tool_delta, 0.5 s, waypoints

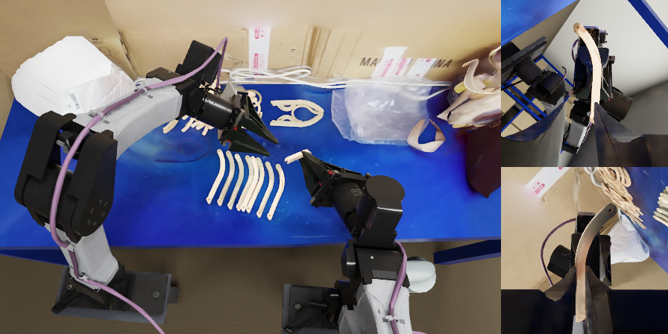R 113 664 248, -33 41 85, -44 73 -52, 8. L 38 664 277, 88 41 -25, 47 -70 53, 28. Camera 815, 1 94 33, 100 -1 0

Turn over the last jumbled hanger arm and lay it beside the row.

R490504498499495499492 L479510500497494497501
